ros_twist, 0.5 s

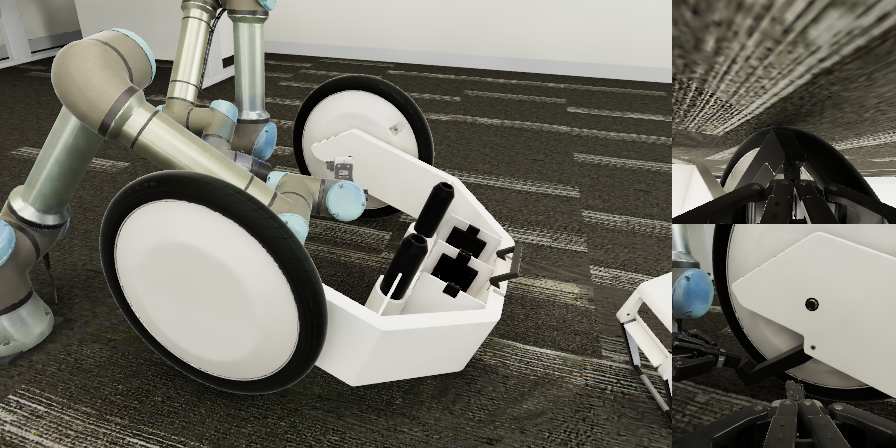R 503 181 152, -33 86 -38, 94 35 -2, 0. L 355 287 89, 73 52 -44, -59 81 -2, 0. Camera 888 -900 707, -30 82 -49, 94 35 0

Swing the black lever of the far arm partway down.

right_twist: {linear: {x: -0.021, y: 0.016, z: -0.016}, angular: {x: 0.00, y: 0.00, z: 0.00}}
right_gripper: {position: 0.000}
left_twist: {linear: {x: 0.059, y: -0.005, z: 0.058}, angular: {x: 0.15, y: -0.22, z: 0.00}}
left_gripper: {position: 0.000}
